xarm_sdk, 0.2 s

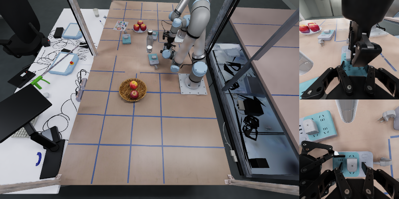R 224 -70 48, 14 -1 -99, -11 -99 0, 68. L 225 -34 42, -17 -80 -58, -98 20 1, 68. Camera 445 1128 1024, -3 -49 -87, -100 -1 4
right.set_servo_cartesian([224.4, -70.4, 48.3, -179.9, -7.9, -6.4])
right.set_gripper_position(654)
left.set_servo_cartesian([224.7, -33.9, 41.9, 179.4, -54.7, -101.3])
left.set_gripper_position(656)

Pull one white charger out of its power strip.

right.set_servo_cartesian([224.4, -70.3, 48.3, -179.9, -7.9, -6.4])
right.set_gripper_position(267)
left.set_servo_cartesian([225.1, -34.0, 42.0, 179.4, -54.7, -101.3])
left.set_gripper_position(657)
